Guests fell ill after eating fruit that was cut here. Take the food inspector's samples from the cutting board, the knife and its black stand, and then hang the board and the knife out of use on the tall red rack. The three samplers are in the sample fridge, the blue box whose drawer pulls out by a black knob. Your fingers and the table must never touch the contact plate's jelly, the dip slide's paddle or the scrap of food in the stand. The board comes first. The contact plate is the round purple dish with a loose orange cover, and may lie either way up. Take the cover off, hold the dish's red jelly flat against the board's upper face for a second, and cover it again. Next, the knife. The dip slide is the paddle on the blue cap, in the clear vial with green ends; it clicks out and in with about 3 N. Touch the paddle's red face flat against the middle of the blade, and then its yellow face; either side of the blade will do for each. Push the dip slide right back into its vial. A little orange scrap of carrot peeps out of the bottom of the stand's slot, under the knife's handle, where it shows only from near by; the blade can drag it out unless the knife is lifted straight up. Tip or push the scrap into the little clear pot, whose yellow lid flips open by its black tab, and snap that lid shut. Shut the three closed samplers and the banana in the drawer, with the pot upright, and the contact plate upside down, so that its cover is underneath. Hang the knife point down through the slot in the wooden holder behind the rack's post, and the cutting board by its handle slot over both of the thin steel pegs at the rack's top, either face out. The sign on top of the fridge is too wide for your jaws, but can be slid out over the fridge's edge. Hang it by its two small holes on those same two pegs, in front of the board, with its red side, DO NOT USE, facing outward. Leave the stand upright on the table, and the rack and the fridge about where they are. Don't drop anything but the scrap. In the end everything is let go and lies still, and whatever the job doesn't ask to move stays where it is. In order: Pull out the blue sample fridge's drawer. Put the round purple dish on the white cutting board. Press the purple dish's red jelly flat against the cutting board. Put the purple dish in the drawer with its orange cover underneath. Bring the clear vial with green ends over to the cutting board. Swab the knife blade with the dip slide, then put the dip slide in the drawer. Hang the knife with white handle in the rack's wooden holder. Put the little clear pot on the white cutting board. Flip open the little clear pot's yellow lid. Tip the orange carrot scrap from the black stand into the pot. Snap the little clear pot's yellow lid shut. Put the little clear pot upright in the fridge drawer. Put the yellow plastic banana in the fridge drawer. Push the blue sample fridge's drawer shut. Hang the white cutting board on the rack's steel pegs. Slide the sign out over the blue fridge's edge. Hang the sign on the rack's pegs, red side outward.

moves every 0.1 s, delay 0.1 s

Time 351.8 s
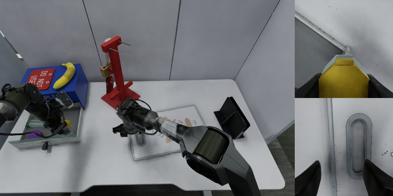C551 R480665331498599515598499519048 L411646328506600508570501429052

R496497500 L459499513501482500500
R497498500 L457500513501482500500
R498499499 L456502513501483499500
L454503514501482499500
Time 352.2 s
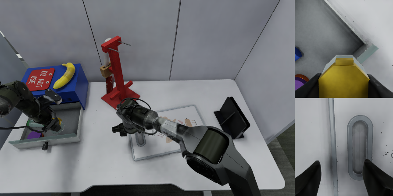C551 R479664331497599516598500519048 L400648331505600507581500441052

L459508513502484500500
L466511511502487500500
L473512509502490500500
L478508509503492501500
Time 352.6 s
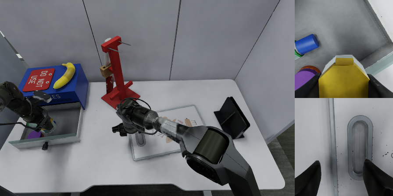C551 R479664331497599516598500519048 L389653334505600506588498453052

L485507508503494501500
L490506507503496501500
L493506505503497501500
L494505503503497501500
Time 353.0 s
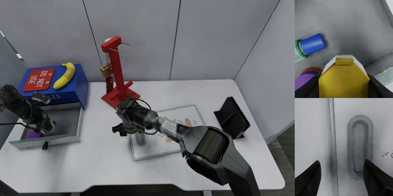C551 R479664331497599516598500519048 L386657335505600506590498457052

L495505502503498501500
L495505502502498501500
L495505502502498501500
L495505502
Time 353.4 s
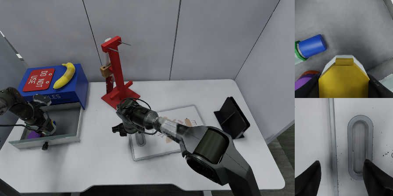C551 R479664331497599516598500519048 L386660336505600507590499457052

L495502502
L495499502
L495497502
L496496502
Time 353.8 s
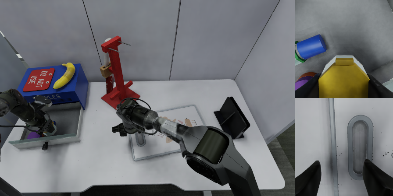C551 R479664331497599516598500519048 L385662336504600507591499458052

L496496502
L497497501
L498497501
L499497501
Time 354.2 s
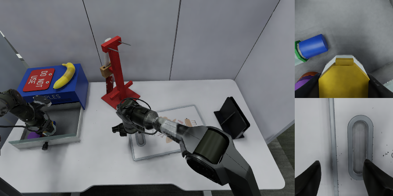C551 R479664331497599516598500519048 L385662336504600508591499458052

L499497501
L499497501
L500498501
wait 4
L500508501
L500515501
L499520501
